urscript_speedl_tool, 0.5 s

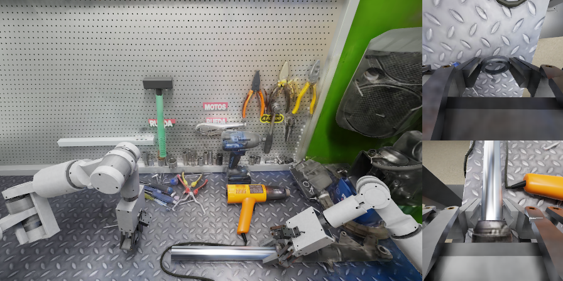R 173 648 324, -63 78 0, 0 -1 100, 37. L -245 624 355, -15 99 -1, -8 -3 -100, 50. Base. Camera 681, 0 56 83, 100 0 0

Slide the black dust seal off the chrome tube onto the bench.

speedl(in_tool([0.000, 0.000, 0.000, 0.00, 0.00, 0.00]), a=5) # right
rq_move(186) # right
speedl(in_tool([-0.099, 0.019, 0.078, 0.16, -1.03, 0.31]), a=5) # left
rq_move(131) # left
set_base([0.000, 0.000, 0.000])
